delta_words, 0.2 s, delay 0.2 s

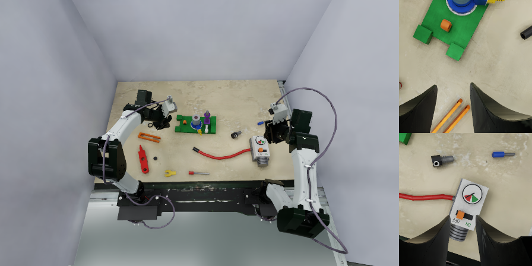R 308 750 407, -25 70 67, 93 -1 36, 31. L -175 830 518, 61 73 32, 39 8 -92, 42. Camera 966, -1 88 48, 100 1 0

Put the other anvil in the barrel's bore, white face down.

R right 0 tipaway 0 close 1 L left 32 down 11 near 57 cw 3 tipright 2 open 1
